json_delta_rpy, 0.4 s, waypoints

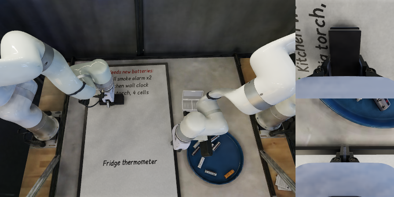R -105 -68 26, 0 15 -99, -100 1 0, 0. L 131 230 32, 1 0 -100, -100 1 -1, 44. Camera -329 55 979, 43 -1 -90, -4 -100 -1

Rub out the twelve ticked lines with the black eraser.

{"right": {"position": {"x": 0.0, "y": -0.1, "z": 0.0}}, "left": {"position": {"x": -1.4, "y": 43.2, "z": 1.0}, "rotation": {"roll": -0.1, "pitch": 0.6, "yaw": 0.6}, "grip": 0.45}}
